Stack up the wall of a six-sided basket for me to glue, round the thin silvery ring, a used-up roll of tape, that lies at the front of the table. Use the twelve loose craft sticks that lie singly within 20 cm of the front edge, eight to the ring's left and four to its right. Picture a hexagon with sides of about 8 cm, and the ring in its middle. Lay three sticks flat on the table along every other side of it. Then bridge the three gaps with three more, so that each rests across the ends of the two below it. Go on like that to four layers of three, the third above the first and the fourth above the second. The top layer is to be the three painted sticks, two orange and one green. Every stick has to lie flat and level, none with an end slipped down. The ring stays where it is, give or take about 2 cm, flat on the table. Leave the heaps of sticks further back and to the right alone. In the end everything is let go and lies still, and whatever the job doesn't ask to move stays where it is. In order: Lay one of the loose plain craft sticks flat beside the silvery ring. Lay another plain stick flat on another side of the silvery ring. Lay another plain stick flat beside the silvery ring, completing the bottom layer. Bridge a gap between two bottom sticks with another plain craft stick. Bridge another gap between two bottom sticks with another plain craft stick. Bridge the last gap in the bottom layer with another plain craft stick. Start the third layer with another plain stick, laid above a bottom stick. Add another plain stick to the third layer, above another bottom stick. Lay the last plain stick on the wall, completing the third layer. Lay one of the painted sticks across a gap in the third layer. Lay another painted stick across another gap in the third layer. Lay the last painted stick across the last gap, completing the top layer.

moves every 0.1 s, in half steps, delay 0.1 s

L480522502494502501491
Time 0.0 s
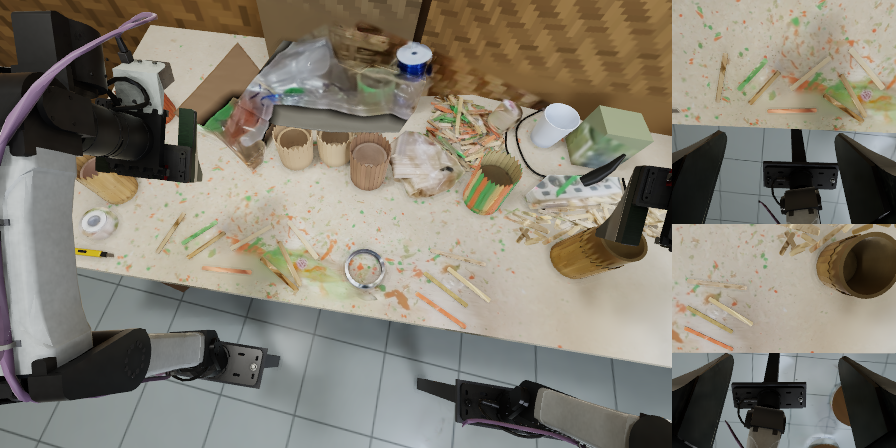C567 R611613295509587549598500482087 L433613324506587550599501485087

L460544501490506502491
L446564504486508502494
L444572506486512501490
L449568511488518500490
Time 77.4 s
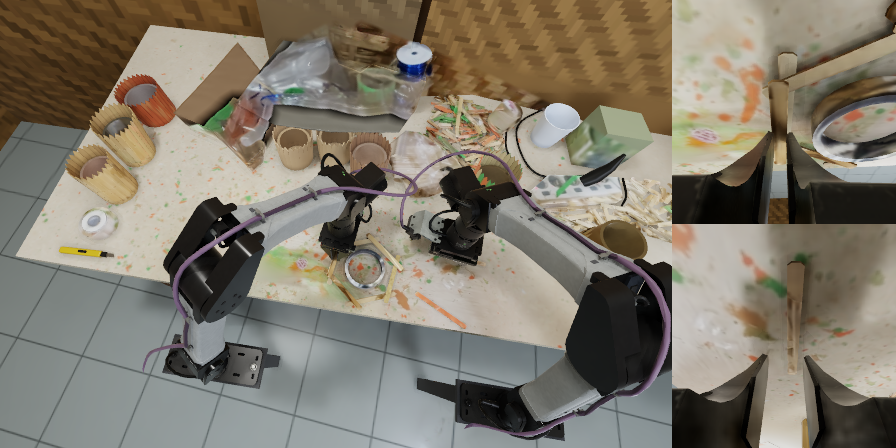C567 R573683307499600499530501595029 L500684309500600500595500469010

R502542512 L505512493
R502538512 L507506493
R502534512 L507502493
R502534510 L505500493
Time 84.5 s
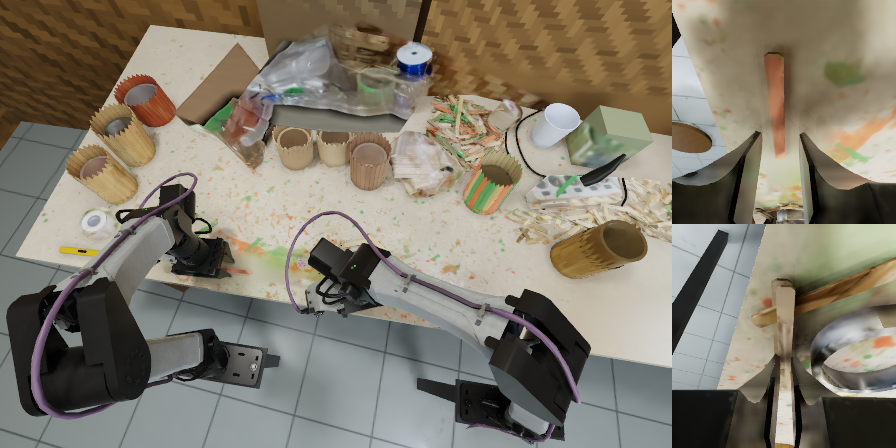C567 R520686285501600499479501598009 L435686301500600498512502599030

R491494494 L496512499
R490494492 L495510497
R492494491 L495510495
R493494493 L497508496
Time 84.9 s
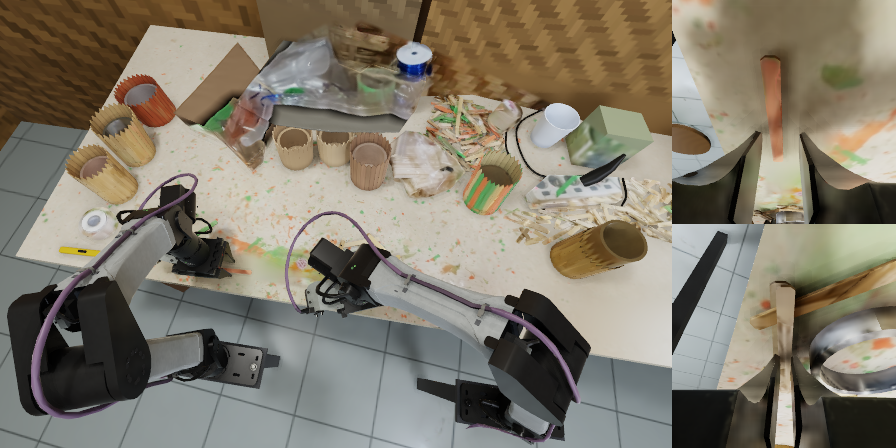C567 R520686285501600499480501598009 L435687301500600499512501599030

R493494493 L498504500
R495494497
R496494499
R498494500
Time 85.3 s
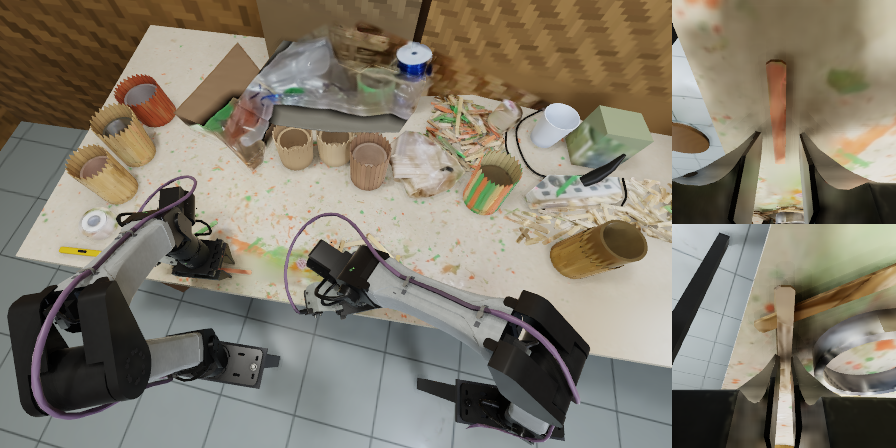C567 R520686284501600499481501598009 L435687301501600499511501599030

R498494500
R498494500
R498494500
R498494500
R498494500
R498494500
R498496500
hold
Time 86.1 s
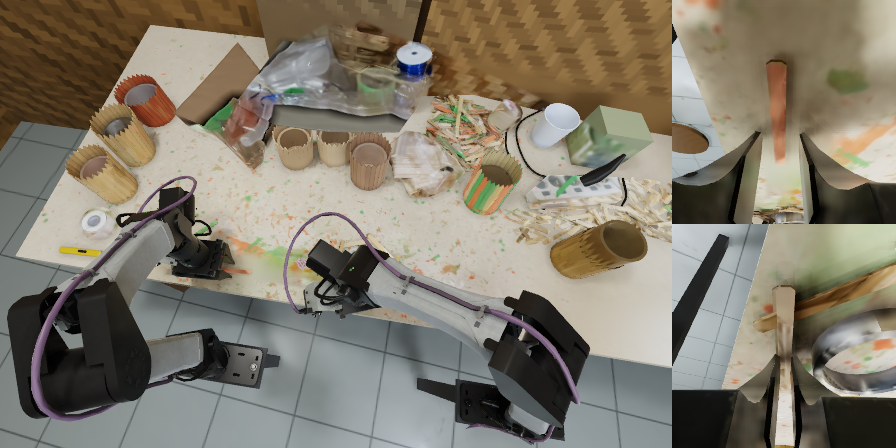C567 R519686284500600500481500598009 L435687301501600499511501599030

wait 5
L498502498
R502500500 L498504498
R500500500500500500514 L498504498500500500470
R500502500500500500508 L497504496498500500470
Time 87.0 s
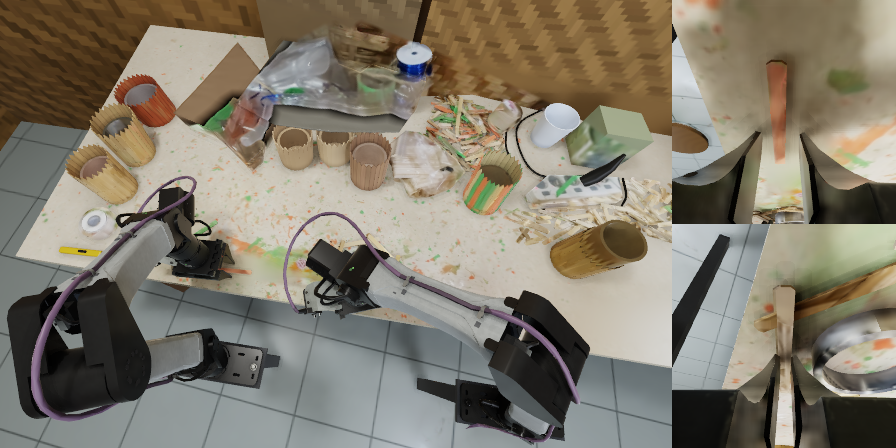C567 R519686284500600499481501598010 L435687302502600501511499599015

R500500500500500500505 L497504494496500503486
L497504494496502503493
L497504492496502503493
L497504494496502503493
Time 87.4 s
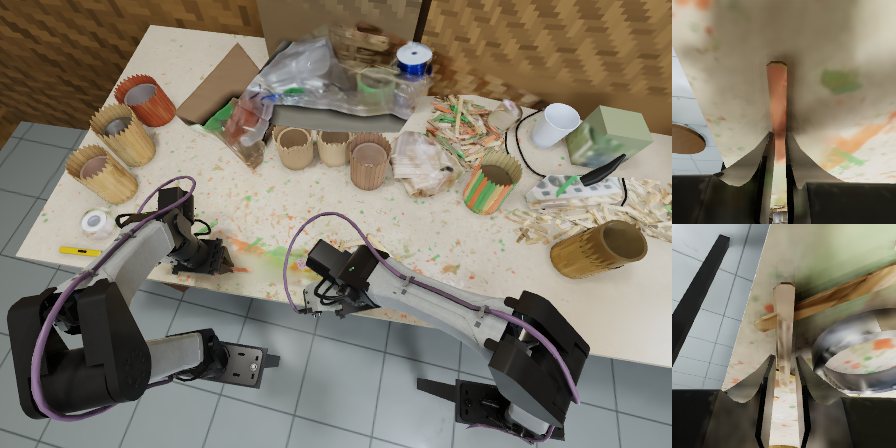C567 R519686284500600499481501598016 L435688302502600501511499599009

L497504494
R500470500 L497480494
R500438500 L497456494
R512432498500512500500 L517434491496512503493
R527442493500524500500 L539414491498522500493
R535458490500526498500 L546416496504524499493
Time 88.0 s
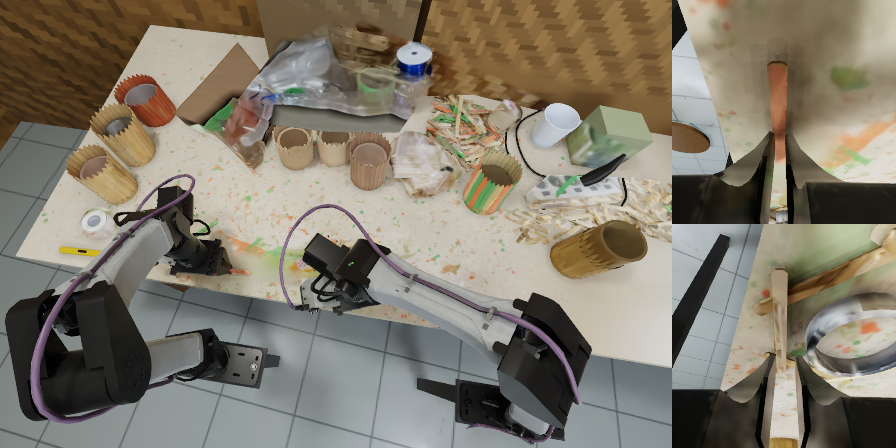C567 R519679284500600500484500599016 L436684301500600499515501599009

R543472488500530500509 L563434489502524498493
R553484490500534500509 L576452480497522496493
R563490491500536498506 L588460480497522496493
R565494490500536500505 L591460488501522496493
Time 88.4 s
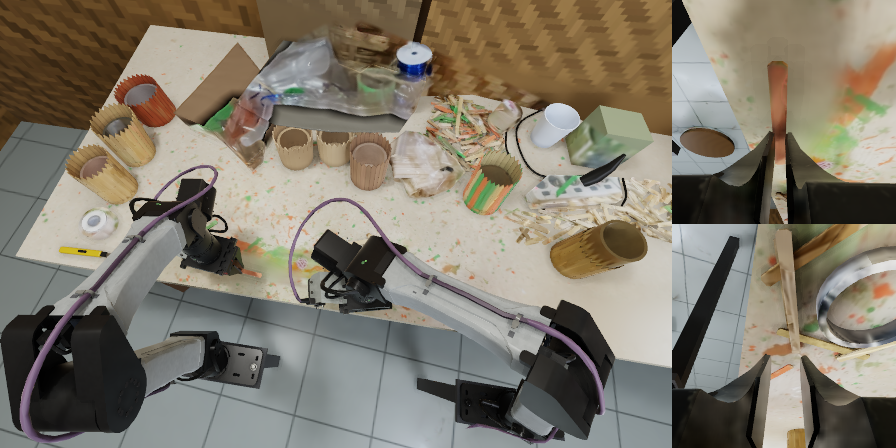C567 R525675283500600499497501600024 L447679298499600498530503595009

R561498489500536500505 L592462491503520495493
R559500489500534500500 L592466491503518495493
R553500492502536502500 L594468491503518495493
R553502492503536504500 L594472491501518496493
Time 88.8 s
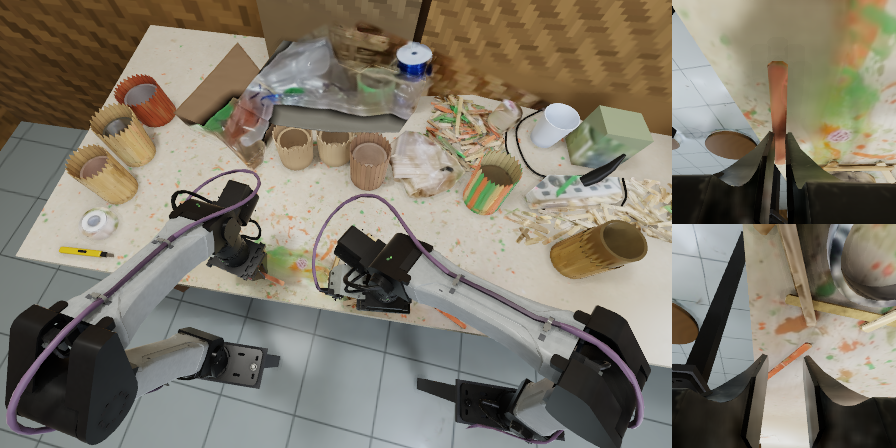C567 R534675281502600498513502599029 L461678295499600499544501590009

R552502495505536503500 L594474491499518496493
R548502497505536505500 L594476493499518496493
R547504500507534505500 L596476493501518496493
R547506500507534505500 L598474492501518494493
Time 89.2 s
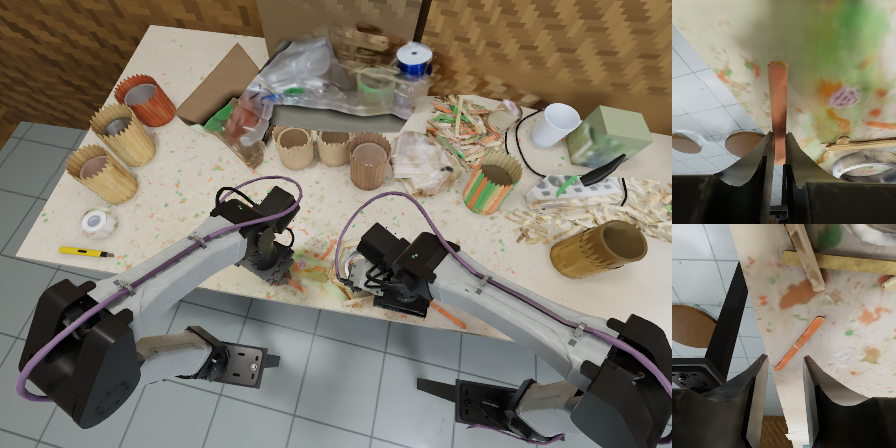C567 R543674279503600497529502596029 L474678293498600498556503583009

R547510500507534505500 L601478494503520493493
R545516500507534505500 L603480496503520493493
R545520500507534505500 L603482494503520493493
R545528500507534505500 L607486495503522491493
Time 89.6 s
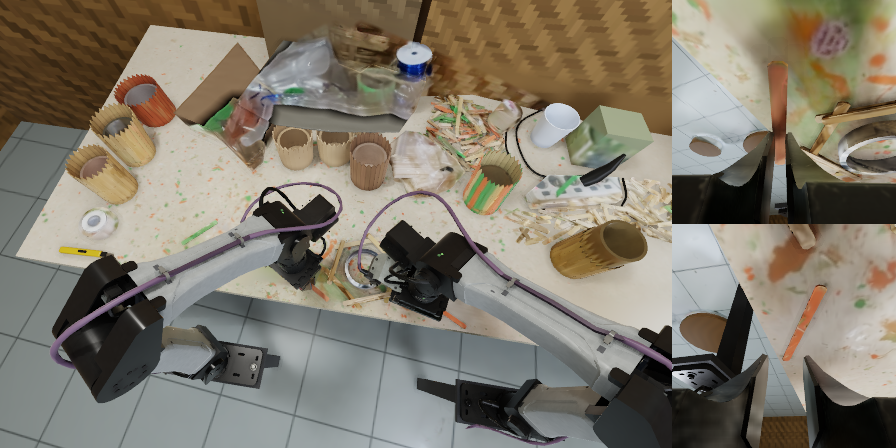C567 R552675277503600496544502590029 L487678290496600498566504575009

R541530503509532504500 L603488498503520491493
R535532504509530504500 L593490497503518491493
R527528505509526504500 L581490498503516491493
R514534510509518504500 L559494499503510491493
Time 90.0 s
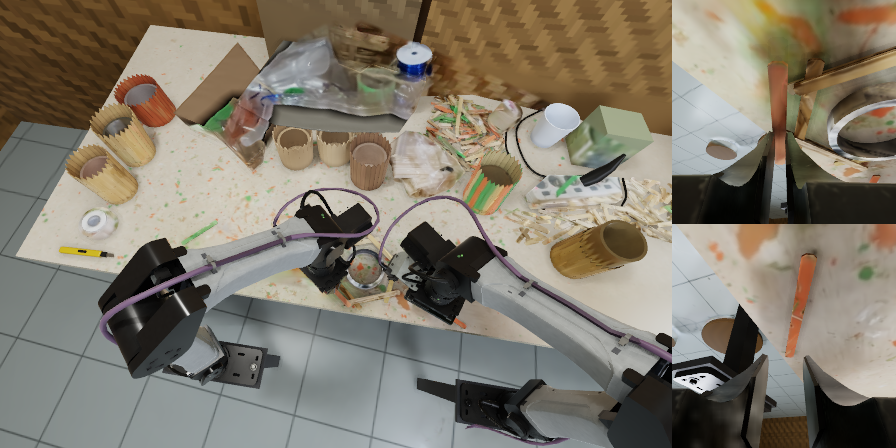C567 R558679276503600496556502583029 L499680288496600498573504568009

R506536511509510504500 L541498503503506491493
R500538512509506504500 L531500504503502491493
R500536510509506504500 L527502503501502492493
R500536510507506503500 L522506500501502494493
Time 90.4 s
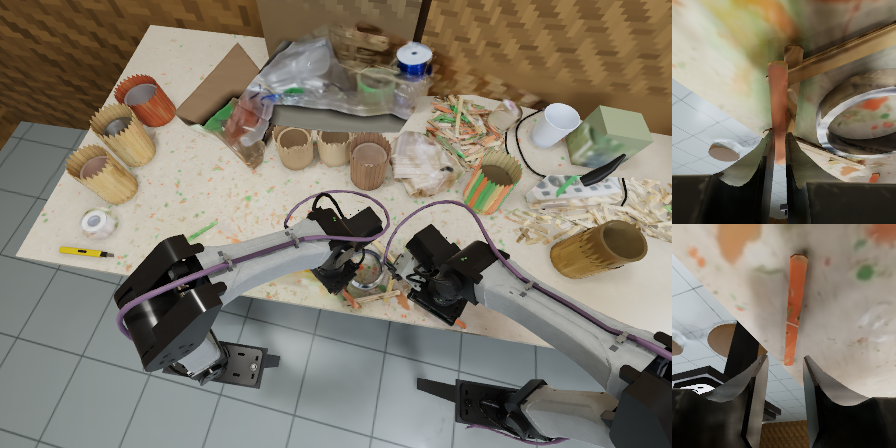C567 R559682276501600497558501581029 L502682289498600500574502567009

R502536510505506503500 L518508497
R502536510504504501500 L513508496
R503538506 L513510494
R503536504 L513506494
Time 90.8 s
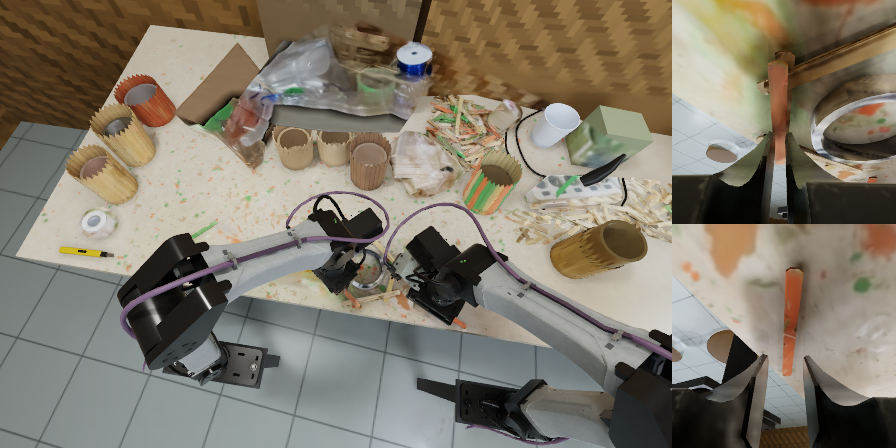C567 R559685277500600499559501581029 L503684289498600500574501567009

R505530503 L513502494
R503524504 L515496495
R505522503 L515496493
R504522501 L513496494
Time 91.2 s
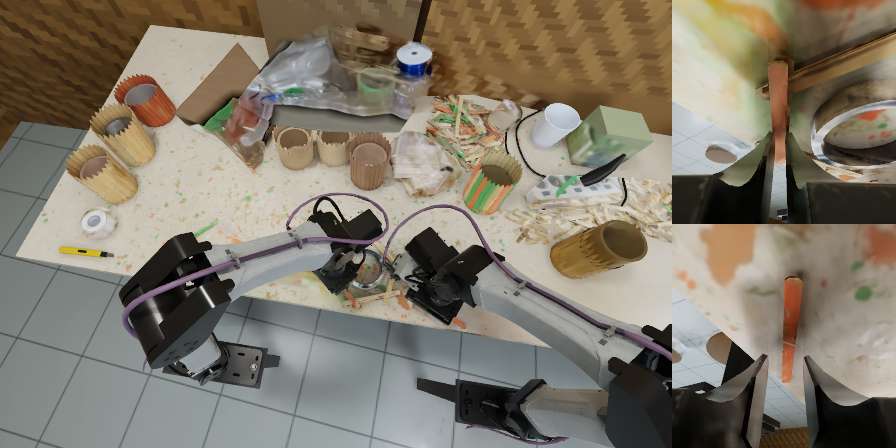C567 R558685277500600499559501581029 L503685289499600500574501567009

R506522501 L513494494
R504518501 L511494494
R503510504 L511494496
R501504504 L510492498
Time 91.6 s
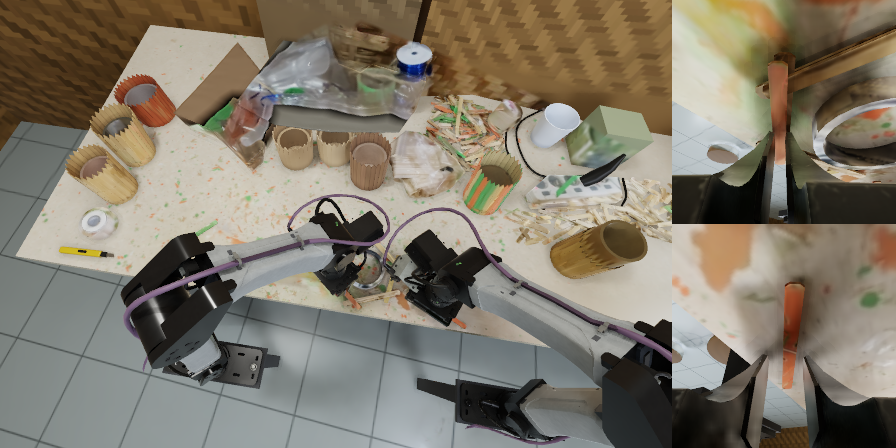C567 R559688276500600499559501581029 L503685289498600500575501566009

R503504504 L510492500
R503504504 L509492503
R503504504 L506494501
R502504502 L502496500
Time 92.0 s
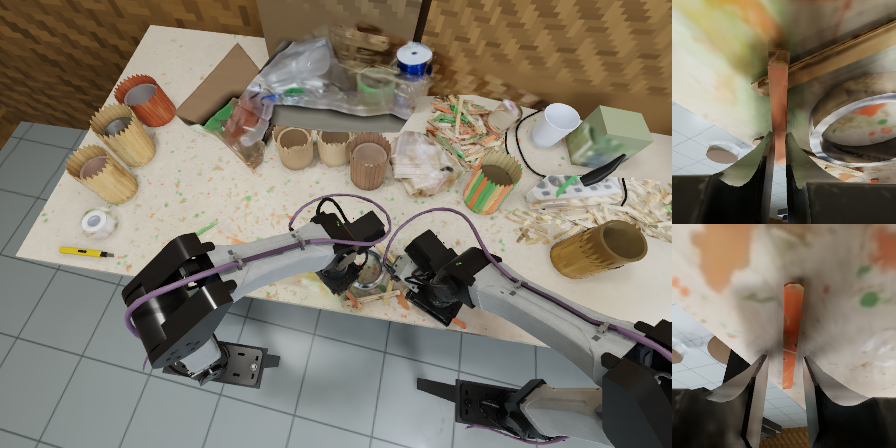C567 R559688276501600499559501580029 L504685289499600501575500566009

R502504502
R502504502
R502504502
R502504502
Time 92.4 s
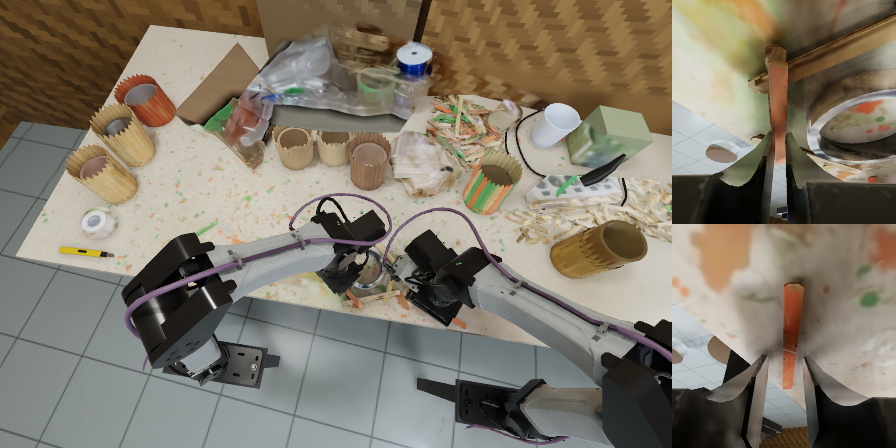C567 R559688276501600499559501580029 L504684289500600500575500566009

R502504502
R502504502 L498504498
R502504502 L498508498
R502504502502502500470 L498508498498500500514
R502504502502502500470 L498508498498500500510
R500504498500502502486 L498506500500500500508
R499504496498500502492 L498506500
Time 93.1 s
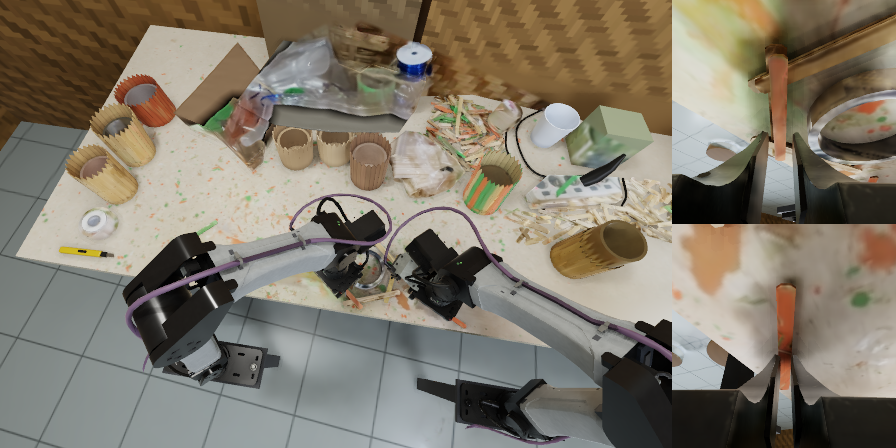C567 R559688277501600500560499580009 L504685289500600500575500566019

R499506496498500502492 L498506500
R499506496498500502492 L498506500
R499480496 L498474500
R501456494 L498442500
R494432501498512502492 L479432508500516500500
R489408504498524502492 L462430515500532500500
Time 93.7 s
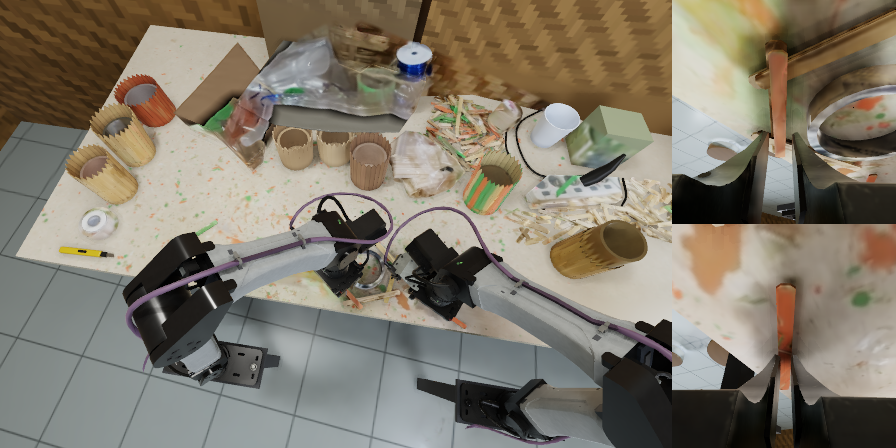C567 R559687277501600499561500579009 L505682289500600500576500565019

R482414511502532502492 L430446519500544500508
R483432507500536500492 L411458524500550502508
R493454495495528497492 L424468518500544500505
R489466496495530497492 L417478513500548502500
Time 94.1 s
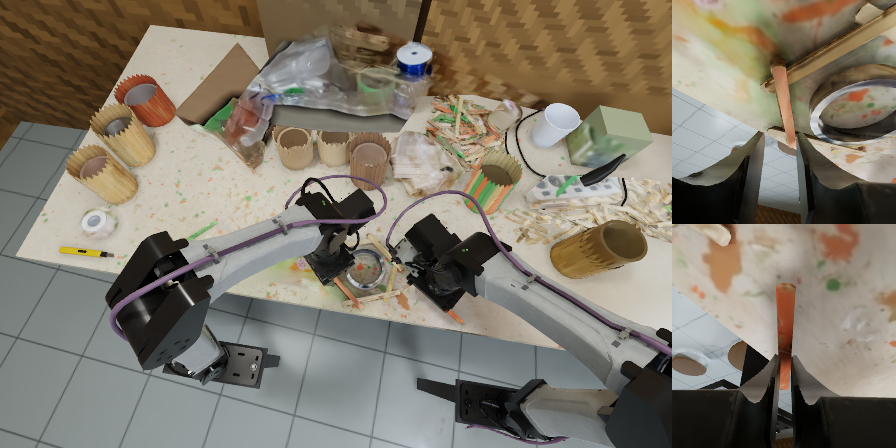C567 R555678280499600502572499569009 L497676295501600501585499552026

R486474501495532497492 L408488511499550504500
R486480502495528497492 L416490507499544504500
R485482505495528497492 L415486511498546502500
R481482508495530497492 L411486512500552502500
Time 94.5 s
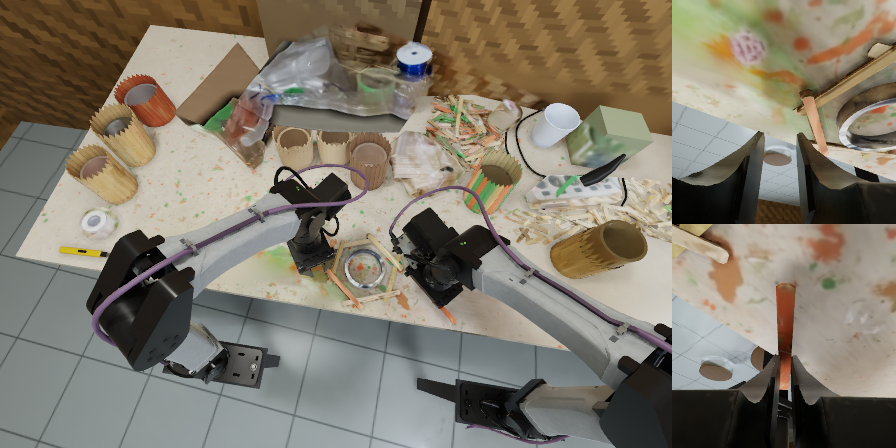C567 R553677282499600502581500558009 L487676299500600500593500536026

R485480505495526497492 L421486510500544502500
R483480507496528499492 L416488509500546502500
R481480506496530499492 L413488512500552502500
R483480505496526499492 L422488508498544502500
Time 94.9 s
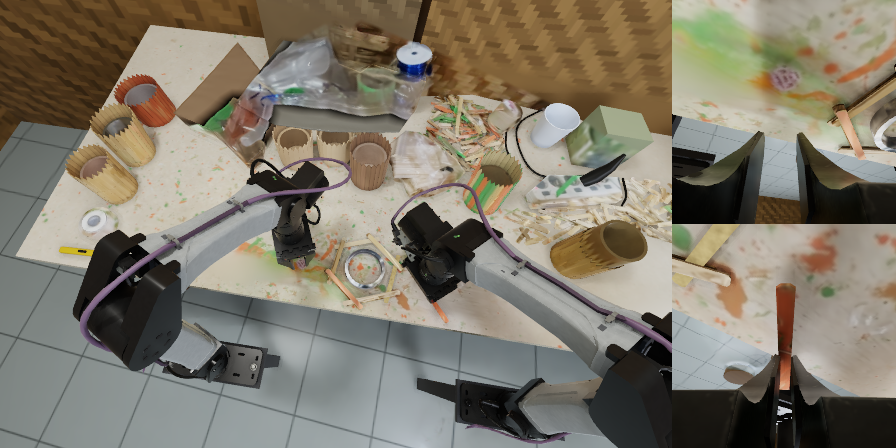C567 R550677284499600502589500546009 L476676303500600500598500518026

R481482508495528497492 L419488513500548500500
R481482506495530497492 L415488513500552500500
R483482505495526497492 L424488508500544500500
R483482505495528497492 L421488510500546500500
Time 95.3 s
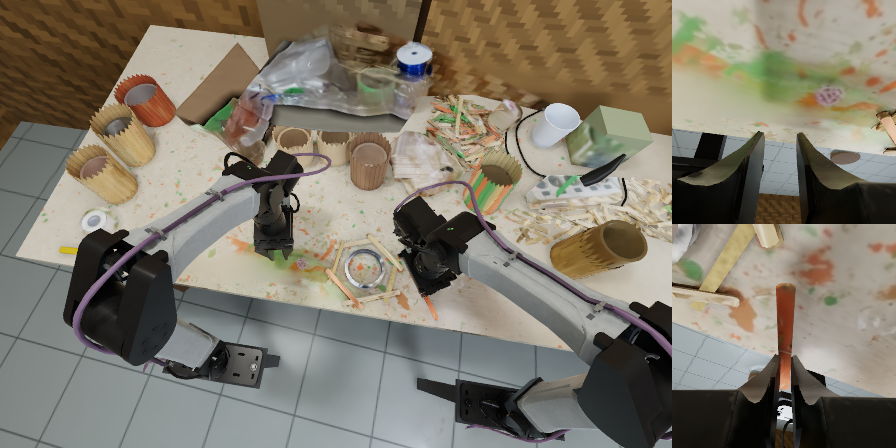C567 R547678286499600502594501533009 L464676308500600500600500501026

R481480506495530497492 L419488511500552500500
R485482505495526497492 L428488507500546500500
R483482505495528497492 L425488512500548500500
R481482506495530497492 L421488514500552500500
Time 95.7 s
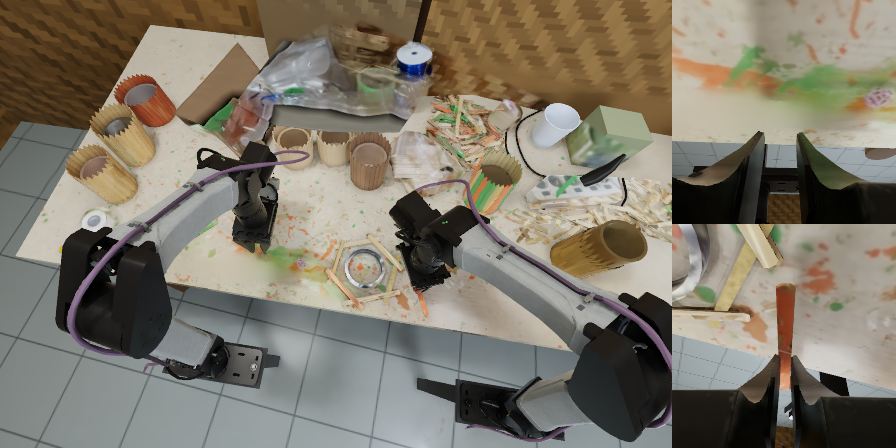C567 R544677288499600502598501520009 L454676312500600500598500482026

R483482505495526497492 L431488512500544500500
R483482505495528497492 L428488517500546500500
R483482505495530497492 L425488522500552500500
R484482503495526497492 L435488520500544500500
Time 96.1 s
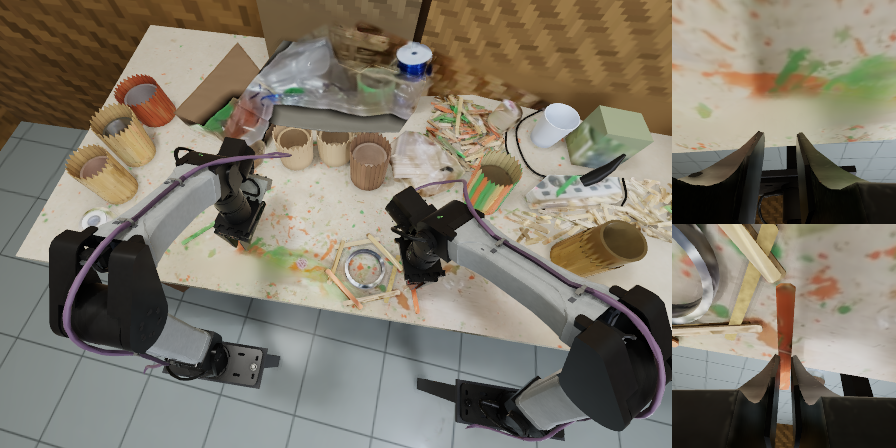C567 R541677290499600502600501505009 L443676315500600500593500464026

R483484505495528497492 L429488525500546500500
R481484506495530497492 L426490528498550500500
R482484503495526497492 L435490524498544500500
R480486504495526497492 L431496525498546500500
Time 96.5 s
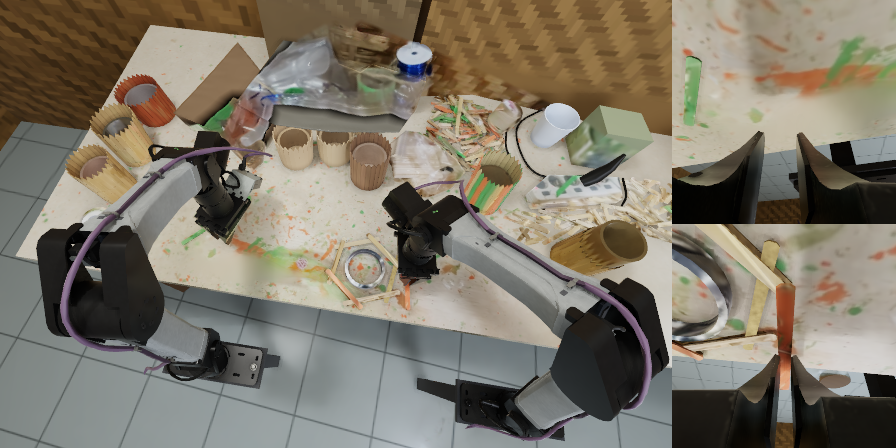C567 R538678292499600502600501491009 L432676319500600501586500448026

R478488504495528497492 L429502523498552500500
R480490504495524497492 L435504522498544500500
R480494502495524497492 L433512524498544500500
R480498502495524497492 L440514529500544500500
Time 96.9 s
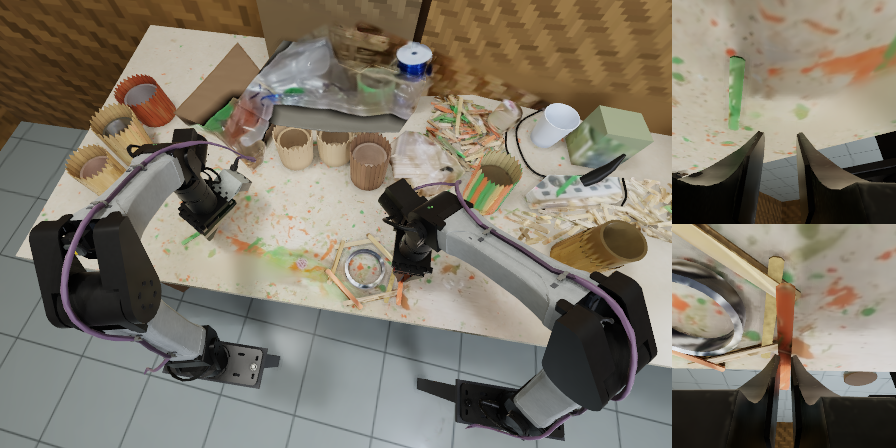C567 R536678294499600502597501478009 L423678321500600498575499433026

R478498502495522497492 L441516533502542502500
R480496504498518498492 L451512531506534501500
R486500501500510498492 L469516528508524501500
R488504500 L480518524508516501500
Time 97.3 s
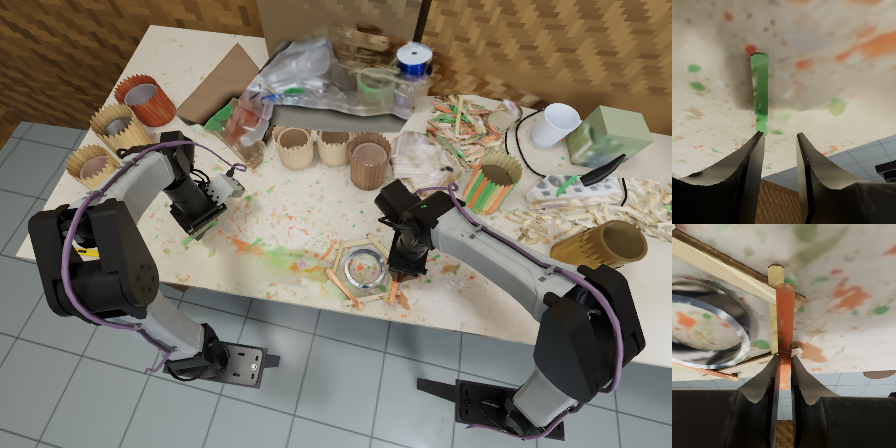C567 R535680294500600500595500468009 L416681324501600497564497423026

R490510500 L489524518506510501500
R492514499 L490526510504508501500
R494518499 L492526503
R495518497 L493526497
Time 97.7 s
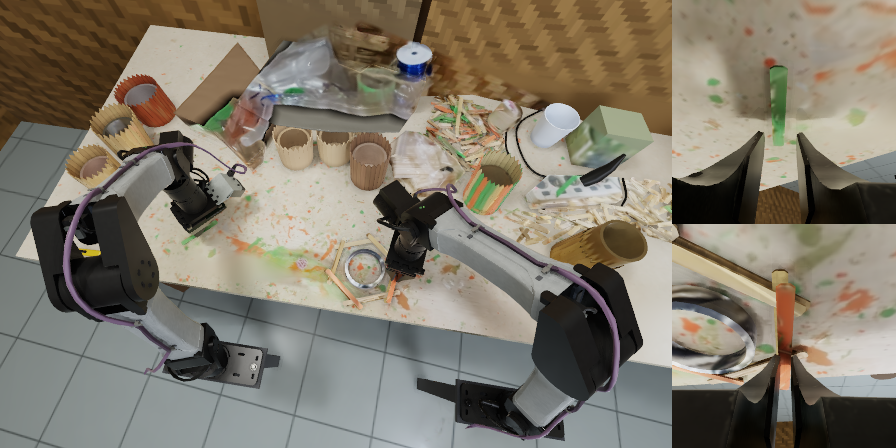C567 R534682295500600501594500466009 L416684326500600500562500421026

R495518497 L493526497
R495516495 L493528497
R495512497 L493524497
R495508497 L493516497
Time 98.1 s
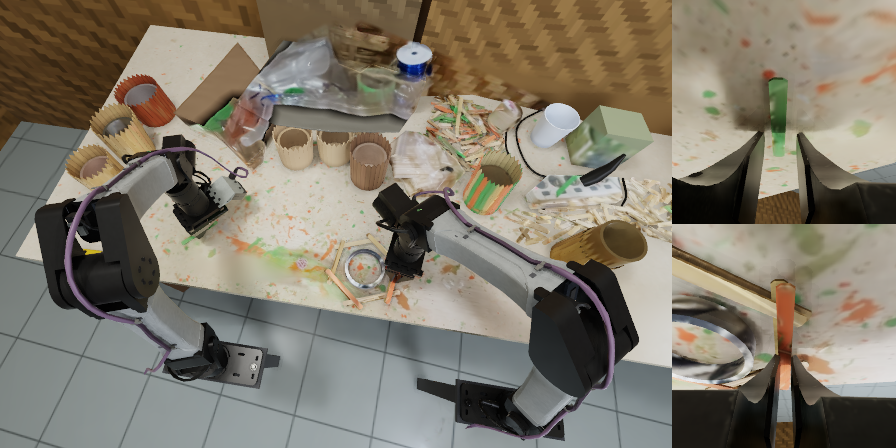C567 R534684295500600500594500466009 L416687326500600500561500421026

R495504497 L493510497
R497502494 L493508497
R497502492 L493508495
R497502492 L493508495
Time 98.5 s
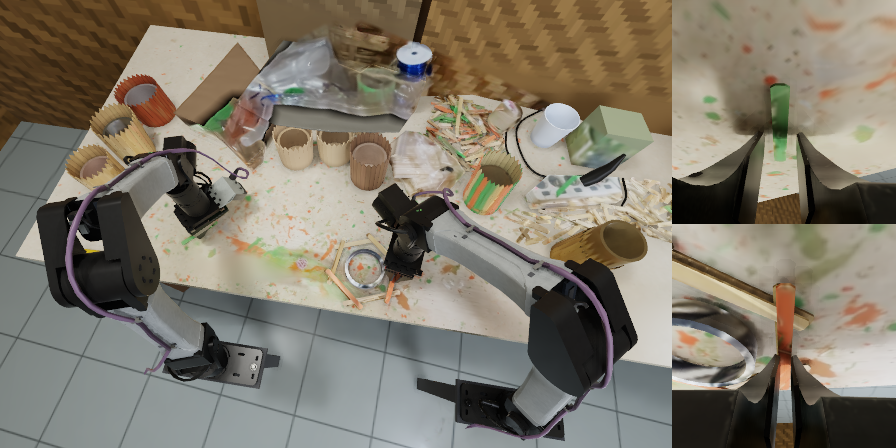C567 R533685295500600501594501467009 L416687327500600501561500421026

R499502494 L495508493
R501500496 L495504495
L497504496
L497504496
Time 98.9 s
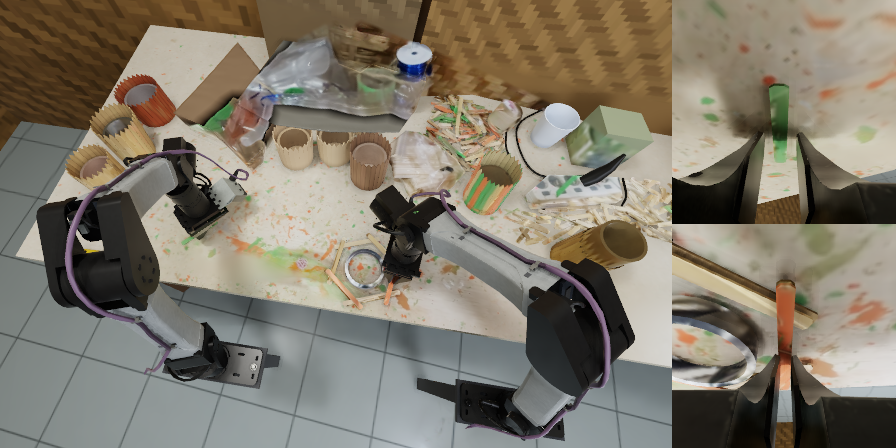C567 R533685295500600500595500467009 L415687326500600500561500420026

L497504496
L497504496
L497504496
L497504496
L497504496
L497504496
L497504496
L497504496
L497504496
L497504496
L497504496
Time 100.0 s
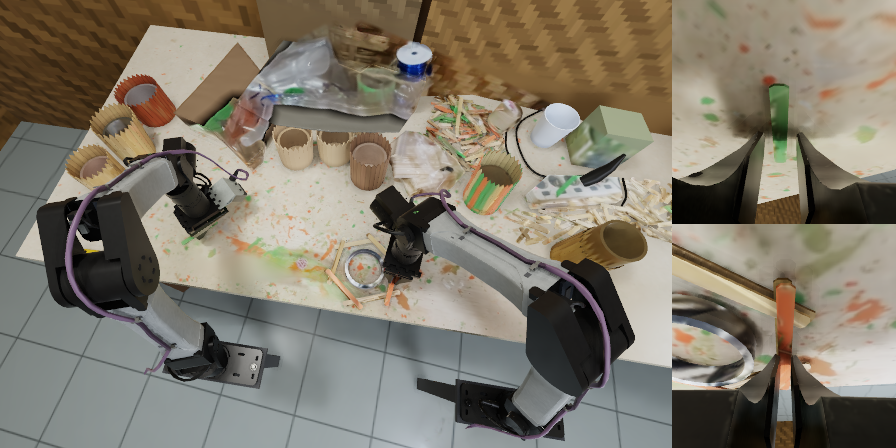C567 R533685294500600500595499467009 L415687326500600500561500420026

L497504496
L497504496
R498502502 L497504496
R498504502 L497504496
R499504504500500502514 L497504496498500500474
R499504504500500502510 L497504496498500500474
R498504502500500502508 L496504499500500500488
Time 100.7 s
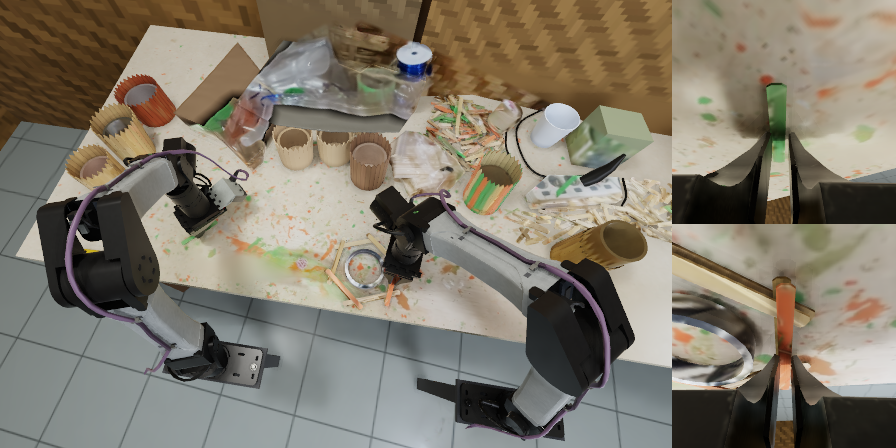C567 R533685294501600500595499467019 L415688326501600500561499420010

R499504504 L496504501500500500491
R499504504 L496504501500500500491
R499504504 L496504501500500500491
R498474502 L496480501
R498442502 L496456501
R504436501 L518436499500504500491
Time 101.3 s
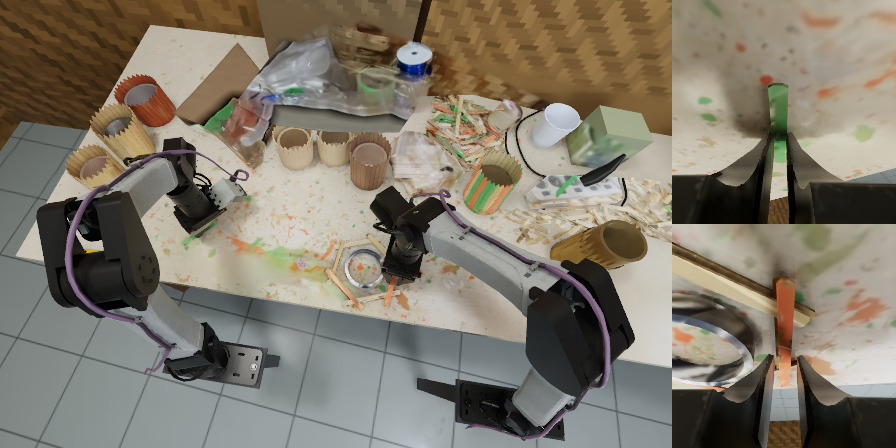C567 R533684294501600499595499467019 L415687326501600499560499420010

R512438498 L540416497500510500491
R518452489 L546416498502510502491
R523456490500500500540 L568426494502512502491
R526458495503500504540 L579442490502508502491
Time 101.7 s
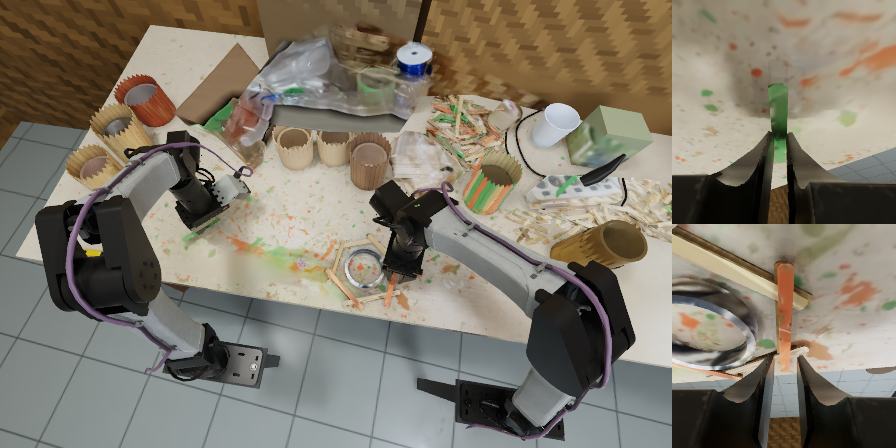C567 R534680294502600498594497467034 L420681326501600499555499416010

R530460497505500503529 L591452486502506502491
R526464495505498503506 L569456488
R526468489502496502526 L569460486502500502491
R532472484500496502524 L572464485502498502491
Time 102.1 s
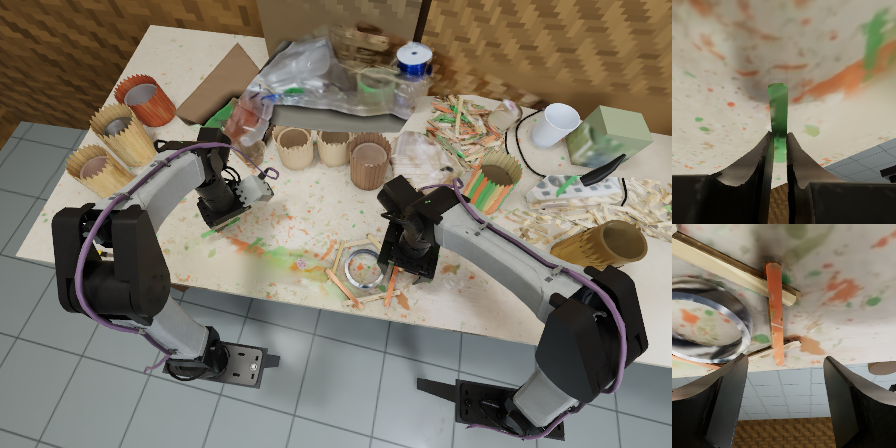C567 R536677295500600500594499466072 L433679325500600498549498413010

R537472481500496500514 L587466484502502502491
R534474484 L569466488
R530470484 L567466490504498499491
R532470484 L572466491504498499491
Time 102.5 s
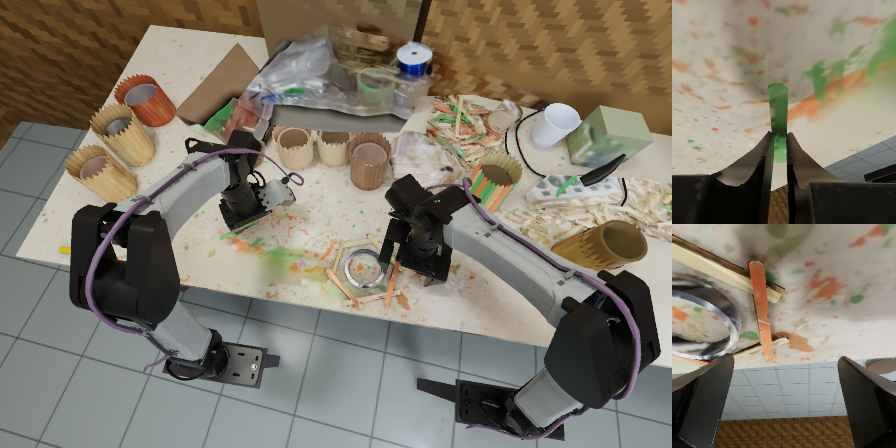C567 R539676294501600499594499467086 L444679324500600498544498410010

R538470483 L588466492504502499491
R534472484 L572468493
R531472482 L570474491500498500491
R531472482 L573480489498498502491
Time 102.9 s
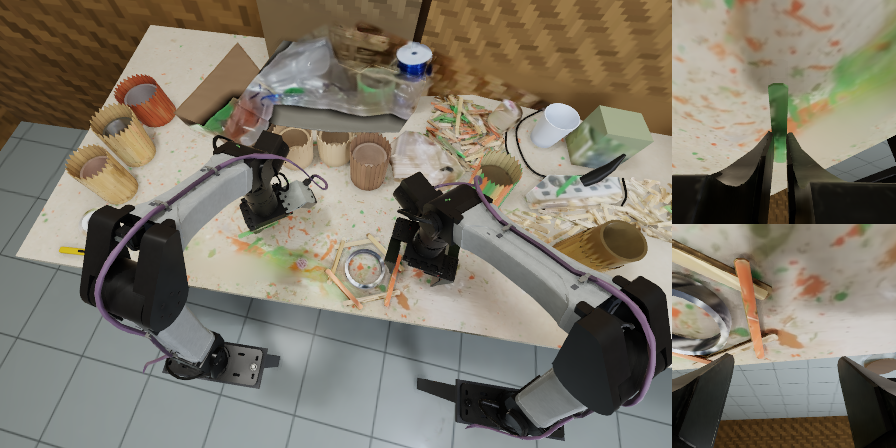C567 R542674294500600500594499467086 L456677323501600501539500408010

R537470481 L587482488498500502491
R533472482 L571482487
R533472482 L567482486498498502491
R533472480 L571482487498500502491
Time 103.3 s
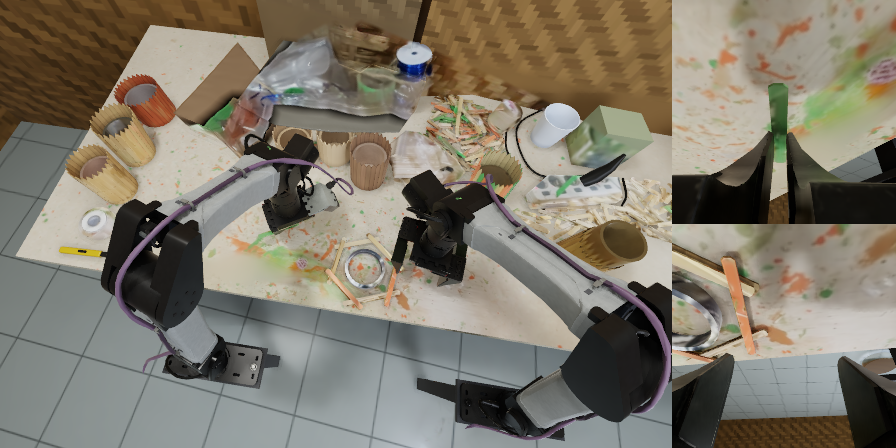C567 R545672293500600500594500467086 L468677323501600500535500406010

R535472481 L585482489498502502491
R531474482 L569482488
R531474482 L567482486498500502491
R533474480 L568480484496500503491
